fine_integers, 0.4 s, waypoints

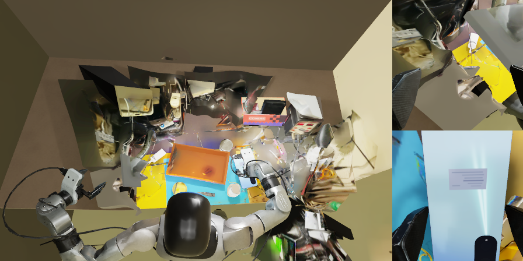R 282 -225 15, 25 6 -97, 26 -97 0, 74. L 160 347 261, 70 -42 -58, -48 -88 5, 82. Camera -12 -14 1113, 40 2 -92, 5 -100 0
28240,-22514,1481,-30600,-4020,-3939,7383,15975,34748,26102,25010,-6085,12762,8220

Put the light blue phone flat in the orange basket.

29315,-22195,8351,-30163,-5867,-3734,5990,15975,34744,26103,25010,-6089,12761,8220
